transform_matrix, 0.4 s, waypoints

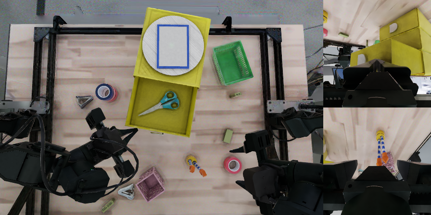R -120 -208 220, -8 49 -87, -99 -17 0, 78. L -26 75 196, 40 -71 -58, 87 50 -1, 0. Camera 1 3 699, 8 -2 -100, 0 -100 2
right matrix: 0.148 -0.986 -0.081 -0.120 -0.857 -0.169 0.487 -0.208 -0.494 -0.003 -0.869 0.220; gripper: 0.078
left matrix: -0.297 0.865 0.404 -0.026 0.495 0.502 -0.709 0.075 -0.816 -0.010 -0.577 0.196; gripper: 0.000

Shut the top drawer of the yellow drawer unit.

right matrix: 0.147 -0.986 -0.079 -0.120 -0.857 -0.167 0.488 -0.208 -0.494 -0.004 -0.869 0.219; gripper: 0.079
left matrix: -0.297 0.863 0.408 -0.001 0.493 0.505 -0.709 0.071 -0.818 -0.009 -0.575 0.196
